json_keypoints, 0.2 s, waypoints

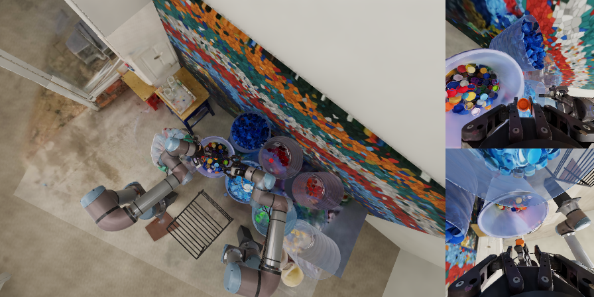R 503 66 358, -2 86 -50, -98 8 18, 55. L 513 126 329, 15 -74 -65, 14 -64 76, 28. Camera 476 56 1569, 8 4 -100, 43 -90 0
{"right": {"points": [505.9, -38.0, 418.0, 539.8, 62.7, 350.6, 466.0, 68.6, 364.5]}, "left": {"points": [494.7, 215.3, 406.8, 516.5, 110.8, 346.9, 509.8, 141.2, 310.6]}}

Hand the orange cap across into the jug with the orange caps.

{"right": {"points": [506.7, -34.8, 415.0, 540.3, 66.3, 348.3, 467.0, 72.1, 362.1]}, "left": {"points": [492.7, 216.7, 410.9, 513.1, 118.5, 344.3, 510.5, 130.6, 328.5]}}
